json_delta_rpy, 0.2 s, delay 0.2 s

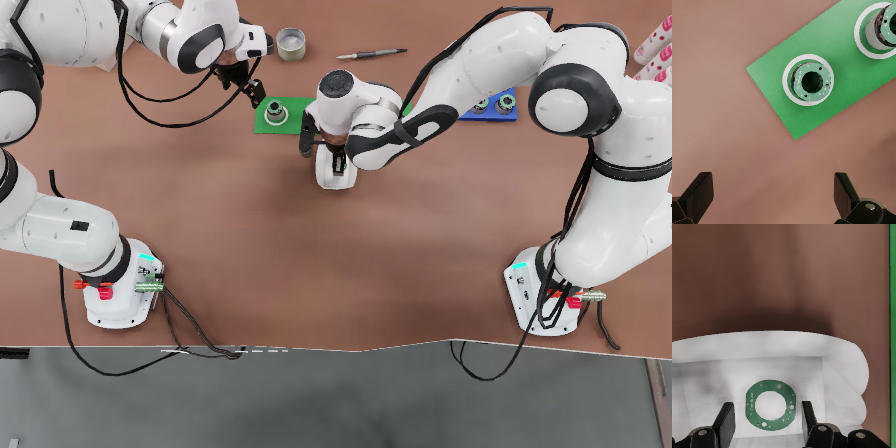R 295 -13 23, -2 -2 -100, 100 -5 -1, 53. L 417 243 145, 0 0 -100, -56 -83 0, 85. Camera -238 3 1142, 31 -1 -95, 2 -100 1

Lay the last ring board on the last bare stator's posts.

{"right": {"position": {"x": -0.2, "y": -0.5, "z": -0.6}, "grip": 0.63}}
